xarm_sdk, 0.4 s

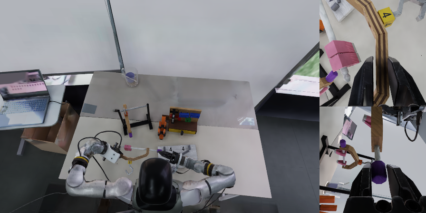R 213 -8 160, 31 95 7, -34 4 94, 17. L 187 198 155, 1 -57 -82, -83 45 -33, 14. Camera -90 -17 1136, 51 2 -86, 4 -100 0
right.set_servo_cartesian([212.9, -8.4, 159.8, 85.5, 19.7, 160.4])
right.set_gripper_position(179)
left.set_servo_cartesian([186.8, 197.7, 154.7, -158.3, -28.2, -129.1])
left.set_gripper_position(144)

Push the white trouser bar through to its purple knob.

right.set_servo_cartesian([212.0, -6.3, 161.1, 85.3, 20.0, 160.7])
right.set_gripper_position(0)
left.set_servo_cartesian([186.7, 197.8, 154.6, -158.2, -28.2, -129.1])
left.set_gripper_position(0)
